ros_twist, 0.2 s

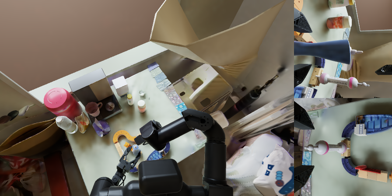R 367 -55 271, 19 -32 -93, 86 52 0, 71. L 275 124 133, 84 -48 -26, -49 -87 1, 63. Camera 64 28 1450, 42 1 -91, 0 -100 -1

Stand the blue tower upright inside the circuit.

right_twist: {linear: {x: 0.000, y: 0.000, z: 0.000}, angular: {x: 0.00, y: 0.00, z: 0.00}}
right_gripper: {position: 0.072}
left_twist: {linear: {x: -0.048, y: 0.024, z: 0.018}, angular: {x: 0.00, y: 0.00, z: 0.00}}
left_gripper: {position: 0.064}
